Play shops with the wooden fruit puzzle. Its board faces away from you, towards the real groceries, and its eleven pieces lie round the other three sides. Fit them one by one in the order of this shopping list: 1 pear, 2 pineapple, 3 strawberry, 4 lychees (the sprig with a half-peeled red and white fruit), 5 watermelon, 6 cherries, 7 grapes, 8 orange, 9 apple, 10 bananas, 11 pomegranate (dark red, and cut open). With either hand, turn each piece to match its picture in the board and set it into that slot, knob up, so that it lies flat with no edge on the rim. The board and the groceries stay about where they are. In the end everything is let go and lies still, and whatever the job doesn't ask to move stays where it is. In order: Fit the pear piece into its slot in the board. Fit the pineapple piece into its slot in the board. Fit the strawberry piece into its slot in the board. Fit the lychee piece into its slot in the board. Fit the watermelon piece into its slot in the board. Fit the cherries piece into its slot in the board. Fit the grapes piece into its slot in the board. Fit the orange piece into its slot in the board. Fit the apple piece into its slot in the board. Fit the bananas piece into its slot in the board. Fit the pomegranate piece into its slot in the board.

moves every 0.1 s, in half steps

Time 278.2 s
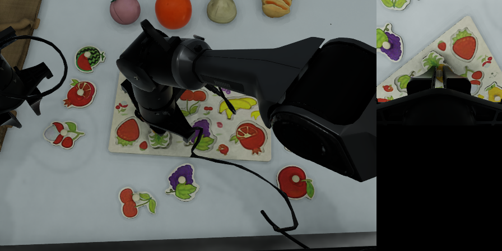C567 R483668316499600502428498569011 L425658321501600500422501437030

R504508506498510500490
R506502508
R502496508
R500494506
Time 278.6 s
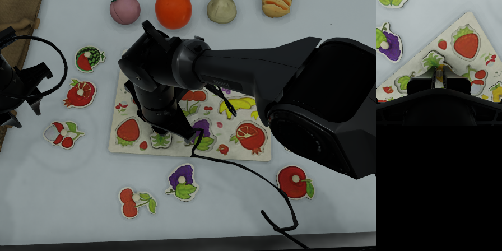C567 R484669316500600501429499571011 L425658321501600500422501437030

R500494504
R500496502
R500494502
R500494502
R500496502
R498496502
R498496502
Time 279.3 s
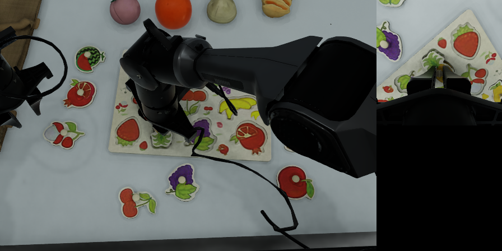C567 R484669317499600501430499571011 L425658321501600500422501437030

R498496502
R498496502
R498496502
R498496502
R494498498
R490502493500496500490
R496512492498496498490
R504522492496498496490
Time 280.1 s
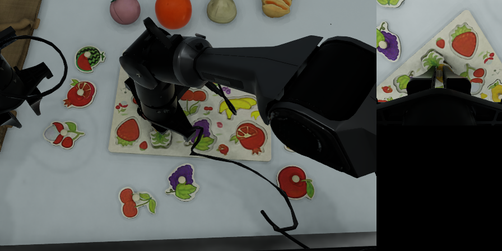C567 R483669317499600501430498571011 L425658321501600500422501437030

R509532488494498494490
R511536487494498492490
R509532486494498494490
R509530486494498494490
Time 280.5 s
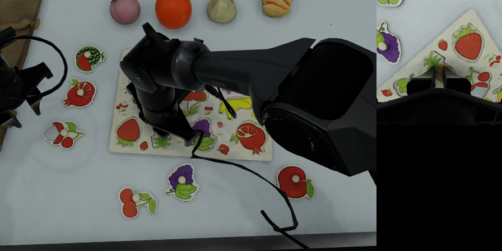C567 R484672316501600499430501572011 L425658321501600500422501437030

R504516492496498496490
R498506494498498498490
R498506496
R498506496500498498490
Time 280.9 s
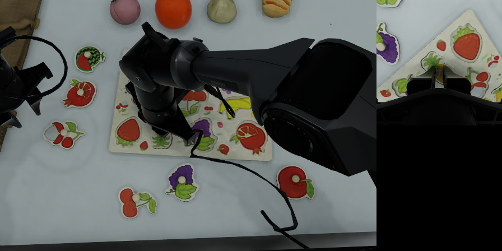C567 R484672317500600500430500572011 L425658321501600500422501437030

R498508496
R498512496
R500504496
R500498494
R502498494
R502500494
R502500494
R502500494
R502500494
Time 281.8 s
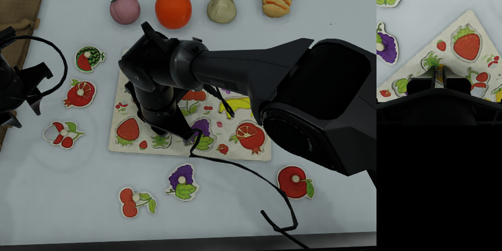C567 R483672317500600500430500572011 L425658321501600500422501437030

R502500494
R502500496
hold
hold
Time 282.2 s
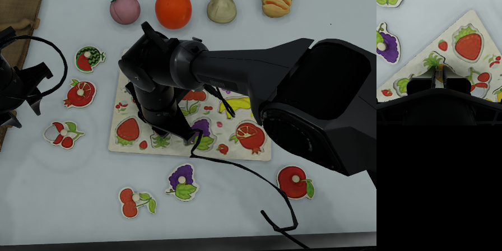C567 R484672316501600499430501572011 L425658321501600500422501437030

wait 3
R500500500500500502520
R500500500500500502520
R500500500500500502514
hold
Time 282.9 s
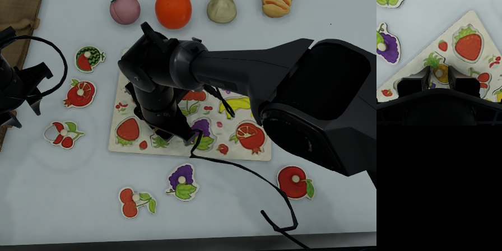C567 R484672316501600499430501571030 L425658321501600500422501437030

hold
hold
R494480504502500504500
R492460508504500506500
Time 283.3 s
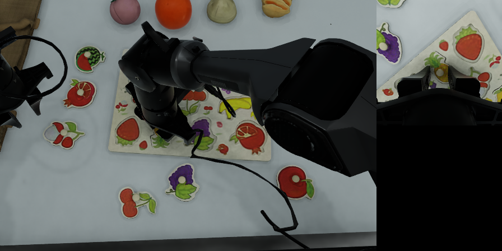C567 R484670316500600500430500571030 L425658321501600500422501437030

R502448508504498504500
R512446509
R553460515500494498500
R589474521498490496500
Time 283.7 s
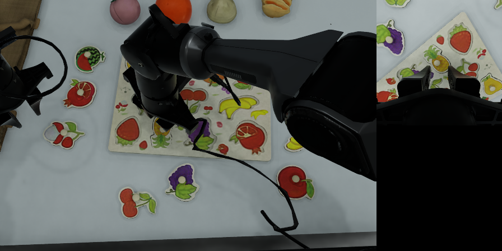C567 R486662318497600502428497569030 L425658321501600500422501437030

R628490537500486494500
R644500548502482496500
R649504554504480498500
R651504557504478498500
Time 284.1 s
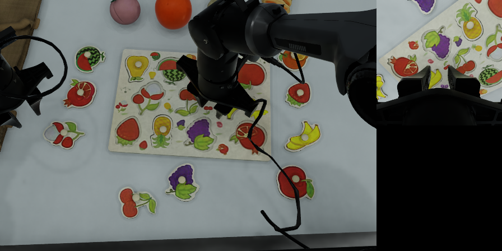C567 R509661324499600500422499563030 L425658321501600500422501437030

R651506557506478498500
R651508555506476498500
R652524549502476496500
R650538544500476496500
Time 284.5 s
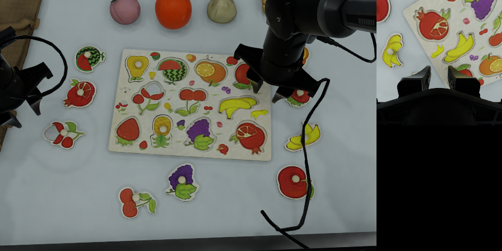C567 R531662331499600501416499554030 L425658321501600500422501437030

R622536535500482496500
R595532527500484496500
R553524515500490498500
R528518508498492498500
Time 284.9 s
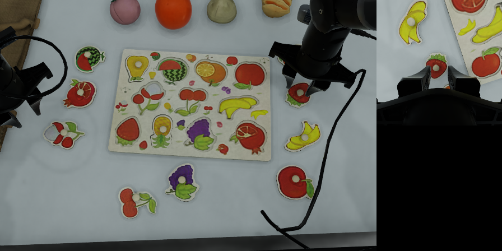C567 R548666335499600502412499547030 L425658321501600500422501437030

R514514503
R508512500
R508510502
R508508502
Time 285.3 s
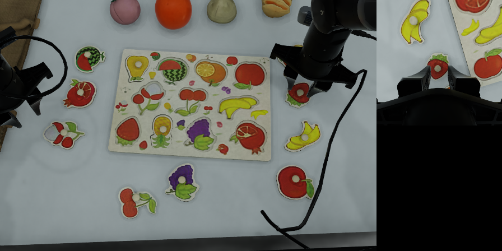C567 R548667335499600501411499546030 L425658321501600500422501437030

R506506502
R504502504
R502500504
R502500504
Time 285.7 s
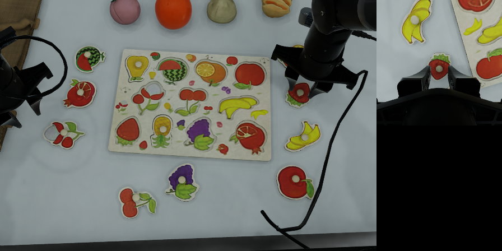C567 R549668335500600500411500546030 L425658321501600500422501437030

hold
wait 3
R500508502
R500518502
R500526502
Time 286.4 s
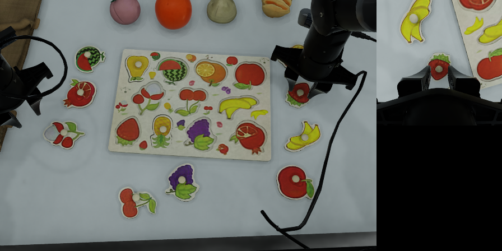C567 R549669336500600500411500546030 L425658321501600500422501437030

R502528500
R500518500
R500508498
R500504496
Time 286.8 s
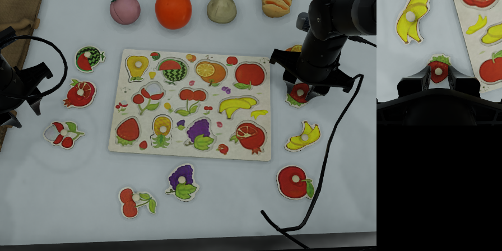C567 R549672336500600501411499546030 L425658321501600500422501437030

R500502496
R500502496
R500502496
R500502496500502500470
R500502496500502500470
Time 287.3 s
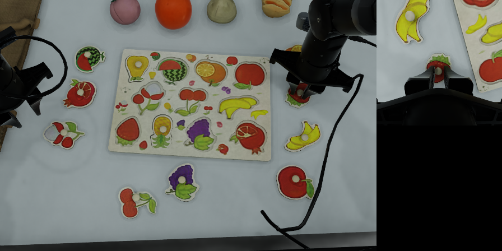C567 R549672336500600501411499546013 L425658321501600500422501437030

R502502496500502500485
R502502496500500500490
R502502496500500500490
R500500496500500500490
